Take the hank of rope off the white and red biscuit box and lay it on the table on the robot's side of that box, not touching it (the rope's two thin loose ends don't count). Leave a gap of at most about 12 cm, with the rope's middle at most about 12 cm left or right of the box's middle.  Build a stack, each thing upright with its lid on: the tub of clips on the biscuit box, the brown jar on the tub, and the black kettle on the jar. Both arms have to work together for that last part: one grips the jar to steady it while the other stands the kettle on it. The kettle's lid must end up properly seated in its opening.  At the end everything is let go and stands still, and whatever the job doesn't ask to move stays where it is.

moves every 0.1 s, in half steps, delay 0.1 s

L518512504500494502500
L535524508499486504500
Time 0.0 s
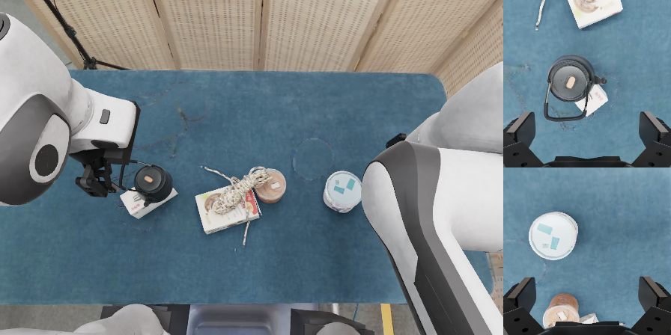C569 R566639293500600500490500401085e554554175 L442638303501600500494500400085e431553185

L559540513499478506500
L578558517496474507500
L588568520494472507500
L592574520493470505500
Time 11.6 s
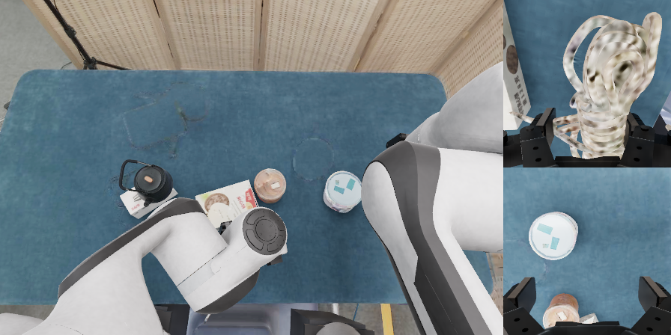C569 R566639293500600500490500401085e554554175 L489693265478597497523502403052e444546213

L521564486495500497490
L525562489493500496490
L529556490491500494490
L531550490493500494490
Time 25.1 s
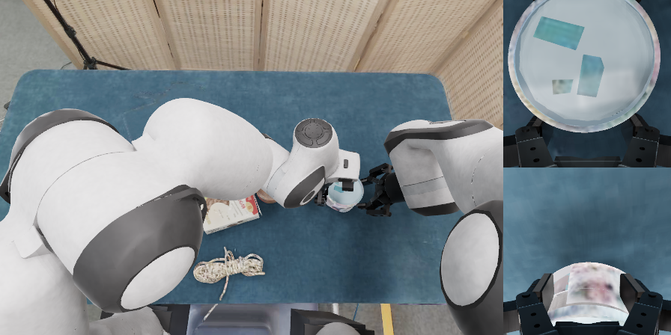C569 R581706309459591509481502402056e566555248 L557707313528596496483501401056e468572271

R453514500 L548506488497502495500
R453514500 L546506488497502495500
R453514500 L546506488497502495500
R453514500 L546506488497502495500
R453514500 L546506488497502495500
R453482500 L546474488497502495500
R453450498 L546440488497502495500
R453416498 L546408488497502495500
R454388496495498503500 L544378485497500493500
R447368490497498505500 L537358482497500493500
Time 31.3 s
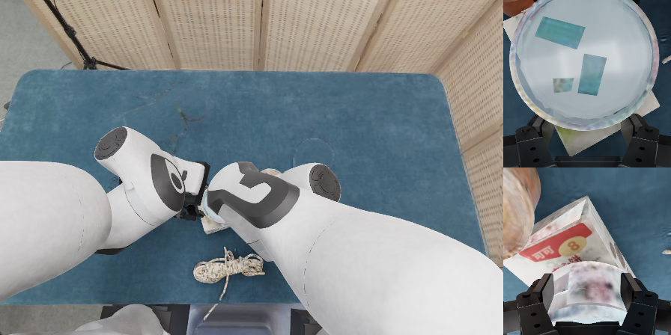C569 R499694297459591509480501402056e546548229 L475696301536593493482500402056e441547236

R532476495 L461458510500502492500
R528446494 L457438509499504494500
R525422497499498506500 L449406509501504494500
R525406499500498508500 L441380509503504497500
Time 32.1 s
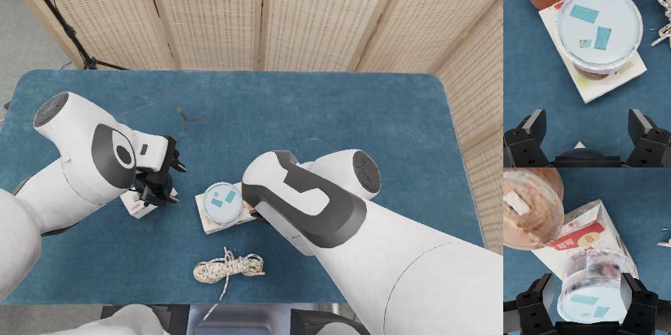C569 R509682299449586508484500401056e555546218 L460677307538592494486499401074e440545219

R565508529502490535500 L490478488494470507506
R557518537501490531529 L492492482492468508500
R552528542499488531529 L490496481492462510500
R535528536499490522528 L489498483494470509500
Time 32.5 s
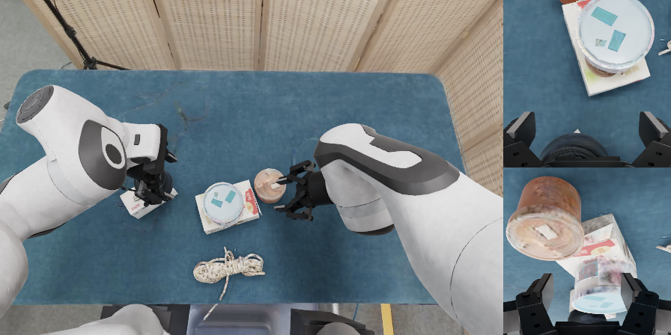C569 R521681302433574507490500401063e559546222 L459672308536593498504496400085e441546212

R552538542499490522515 L485496486495468511500
R562544543499488522500 L482494488495464513500
R550538534498490518500 L484496488497470512500
R560550536498490520500 L484494488497466514500
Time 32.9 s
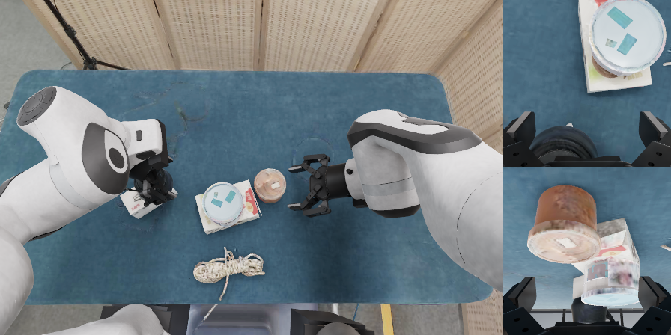C569 R529683307424565506493501400084e560548233 L458671308533594500522492403085e443547210

R562560534497486524500 L482494488495460515500
R547552527496486520500 L482496488497468514500
R538572523495488511500 L480498487497466514500
R525588516495490505500 L480498489497462516500
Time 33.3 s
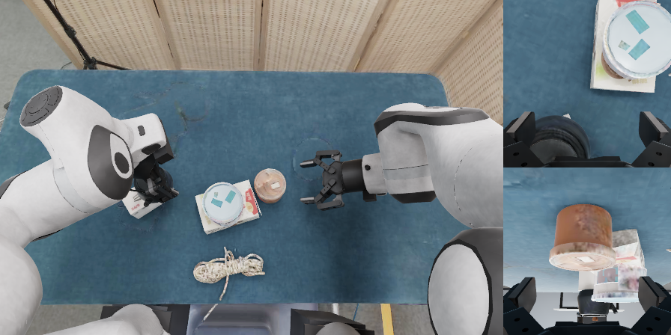C569 R536688312417556505496502400084e561554247 L458670309528596502540490409085e445547207

R507596508495492503500 L478498489494454517500
R495596505495494503500 L477498491494450517500
R491574504495496503500 L477498491494450517500
R493548505 L475498490494450517500e554520471
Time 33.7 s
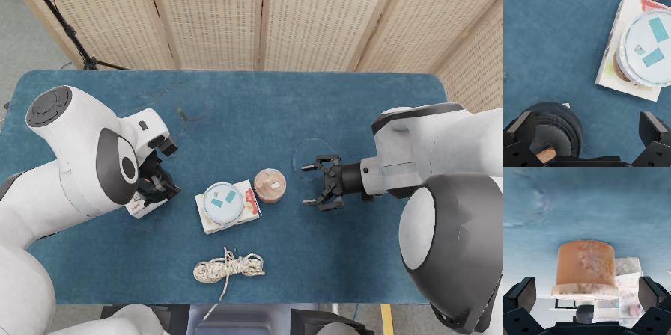C569 R538699313417555502498501400084e561560258 L456670309521598504560490421085e448548205

R497526505 L473500492492448519500e555520473
R500510508 L473500492492448519500
R501506506 L475498492492448519500
R501506506 L479496493490450516500
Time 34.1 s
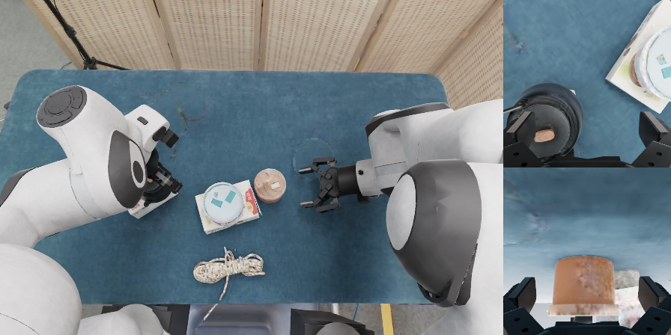C569 R538703313417555501499500400084e561563262 L454670309513599505580493441085e454550203

R500508502 L479496493490450516500
R500510502 L481496494489450514500
R500508500 L467502499489454514500
R500506500 L459506501491460512500
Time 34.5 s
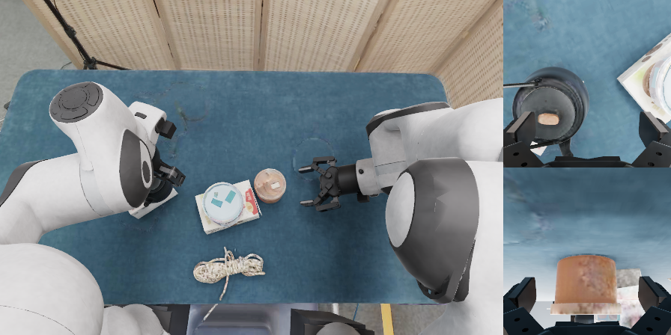C569 R537703313416554501499500400084e561564263 L452670310505600503593497464085e458551203

L463506502492472508500
L467512501493484505500
L473514500493494503500
L480516500
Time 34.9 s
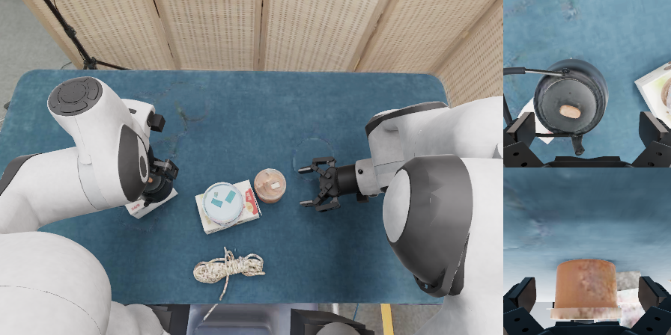C569 R537704314416554500499499400084e561565264 L446670311500600502598501478085e461552206

L483520502
L487522503
L487522505
L486524507
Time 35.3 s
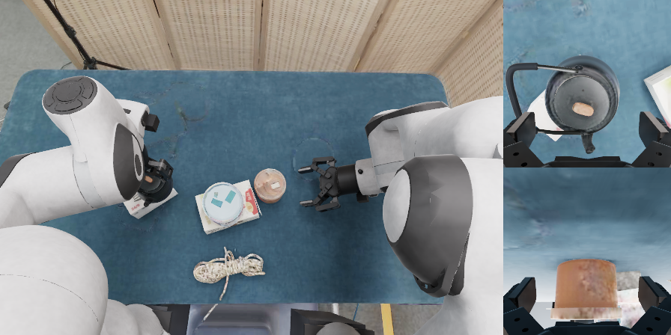C569 R537704314416554500500499400084e561565264 L443671311499600501598501480085e461551207

L490522508
L494518507
L499516504
L501512504
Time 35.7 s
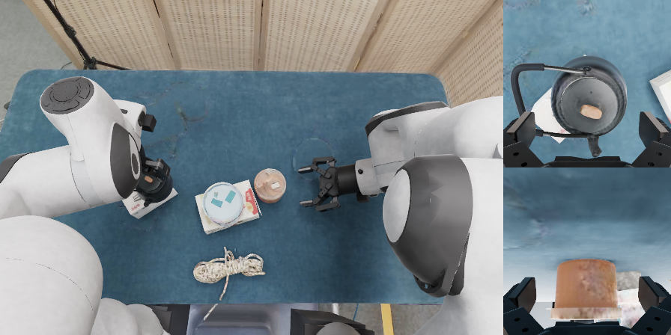C569 R537704314416554500500499400084e561565264 L441672311499600501598501481085e460551209

L502510502
L500510502
L500510502
L500508502
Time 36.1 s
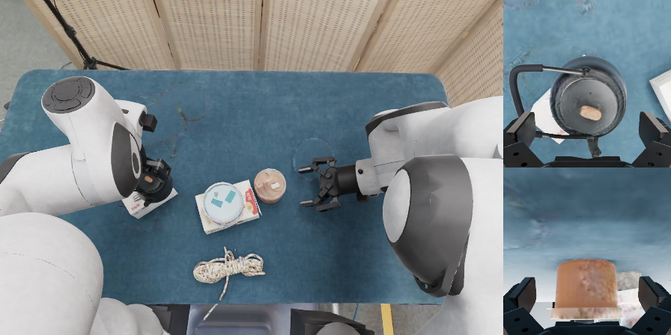C569 R538704314416554500499499400084e561565264 L441673311499600500598501480085e460550210

L500506502
hold
hold
hold
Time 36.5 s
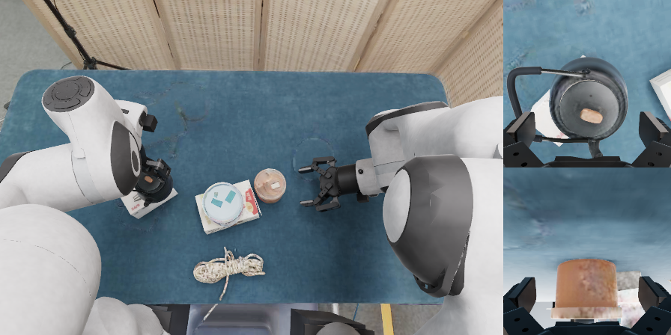C569 R538704314416554500499500400084e561565264 L441674312500600499598500479085e459550212

hold
hold
hold
hold
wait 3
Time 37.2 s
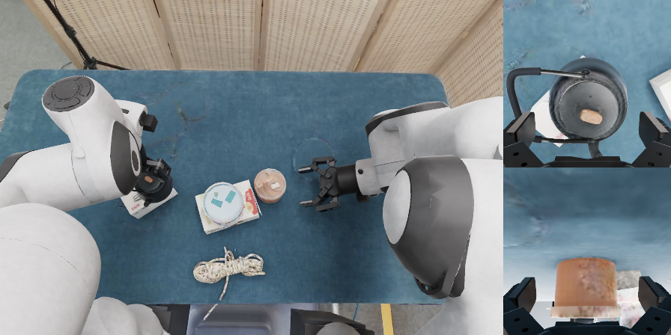C569 R537703313416554500500500400084e561564263 L441674312500600499598500479085e459550213

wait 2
R482510500 L500514498
R461518500 L501528496
R445524498 L501536496
R435530496 L499542494
R441532497 L499542494
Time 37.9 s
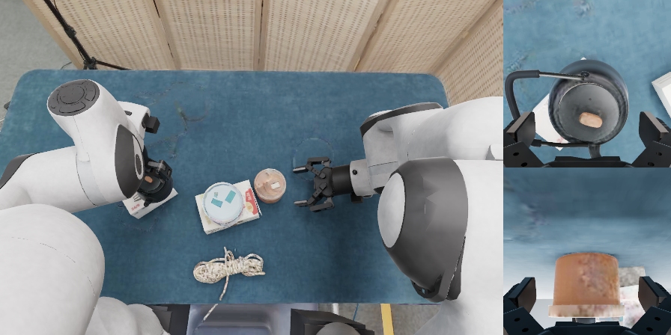C569 R532704313415553501498500400084e559564263 L441676312499600501597501477085e459550213

R449530499 L499538496
R469526501 L500530498
R477524503 L500522498
R479522503 L500516498
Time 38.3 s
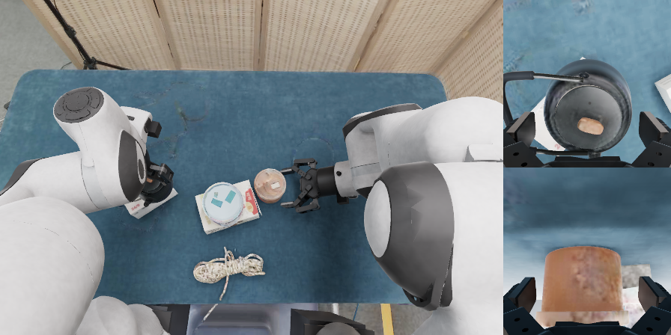C569 R524705313415553500499499400084e556564264 L442679312499600500597501477085e458549216

R479522503 L498512498
R483522502 L498510498
R483520502 L498510498
R483520502 L498508498
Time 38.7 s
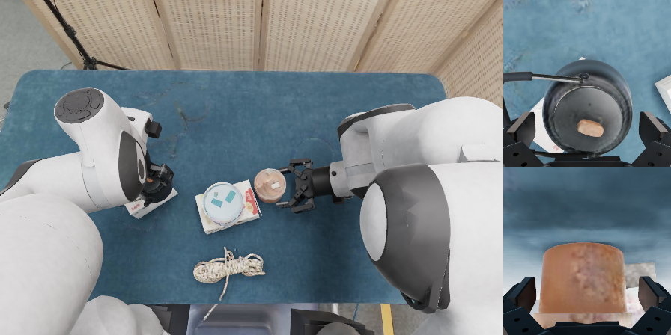C569 R521705313415553501499500400084e555564264 L441680312499600500597501478085e457549217

R481520502 L500506498
R479520502
R481520502
R487520501
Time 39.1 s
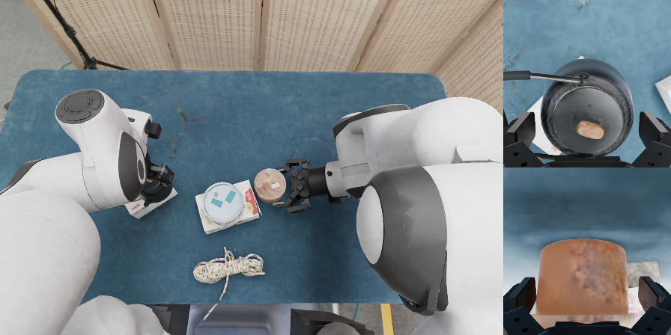C569 R519705313415553501499500400084e554564264 L442681311500600499598500479085e456548219

R493520503
R498518502
R498518502
R498518502501498496460
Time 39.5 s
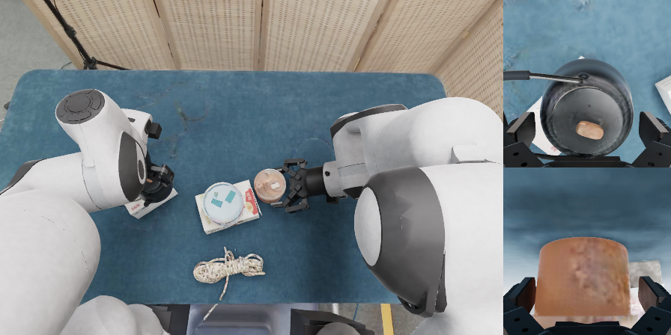C569 R518705313415553501499500400084e554564264 L442682311500600499598500479085e456548219

R498518502501498496460
R498516502500498498460
R500516502500498498460
R500516502500498498460
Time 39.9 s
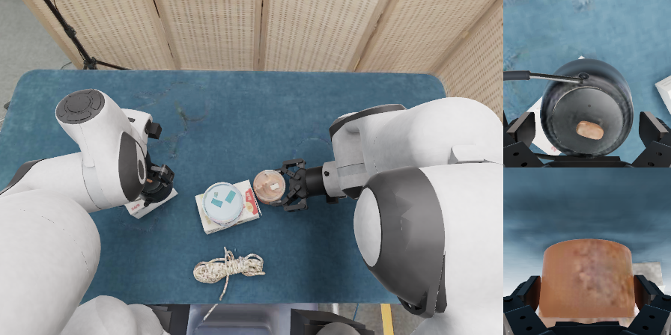C569 R518706313416554501499500400075e554564263 L442682311500600499598500479085e456548219

R500516502500498498460
R500516502
R500516502
R500516502
R500516502
R500516502
R500516502
R500516502
R500516502
R500516502
R500516502
R500516502
R500516502
R500516502
R500516502
R500516502
R500516502
R502492500 L500506500
R504470501 L501512504
R506440501 L501514504
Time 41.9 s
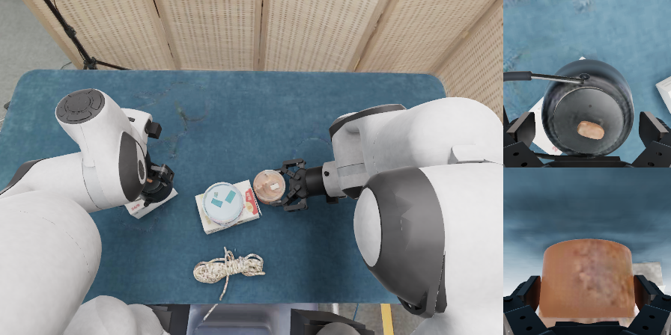C569 R518706313416554501499500400075e554564263 L441681312499600500598501478085e456548218

R508410500 L499516506
R511390496 L499518506
R514374493 L499520506
R517370489 L501522504
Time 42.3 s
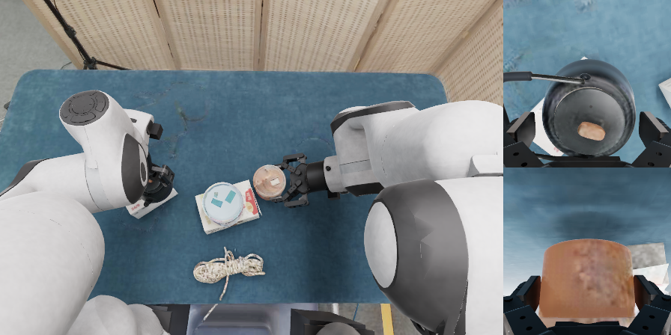C569 R517698315416554501499501400075e555560258 L441682312498600500598502478085e457549219

R518372485 L505522505
R496384472 L507524506499498494500
R474398461 L507524508499498494500
R461414454 L507524508499498494500
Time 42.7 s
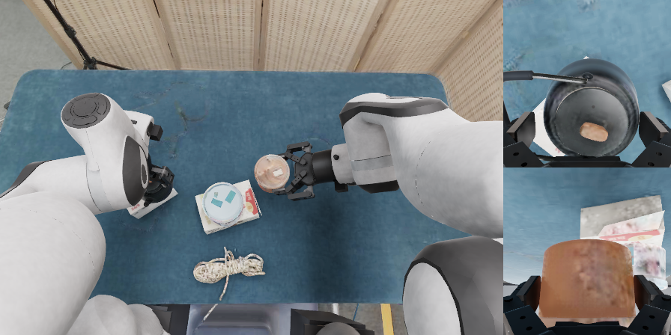C569 R517683315416554502499502400075e557553245 L441683312497600501598503478085e456549219

R440442448494496499490 L505524503497498493500
R428462447495496497490 L506524501497500493500
R419476449 L506522499497500493500
R412480452 L506520501497500493500
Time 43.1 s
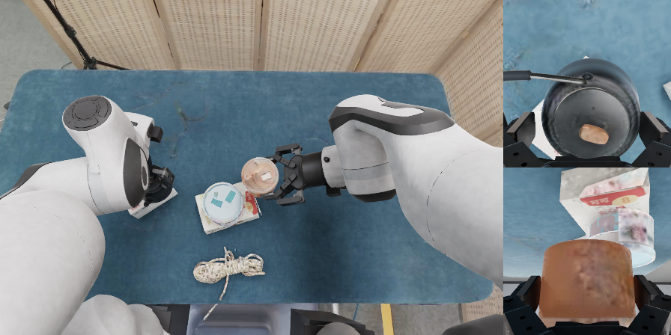C569 R509676309416554500500501400075e556549235 L441684311497600501598503478085e456548220

R412480456 L505518503497500493500
R419478459 L507516506499500494500
R446476474 L507514506499500494500
R455480480 L507514506499500494500
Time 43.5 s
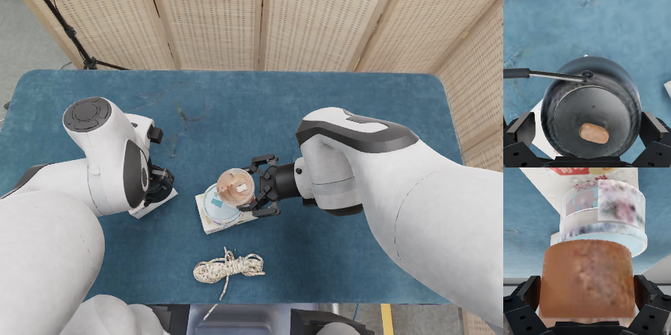C569 R495676302416555498502500400075e554548232 L441684311497600501598503478085e455548221

R464484486 L507514504497500493500
R466486486 L505512503
R474496490 L503506505
R481502494 L501500506
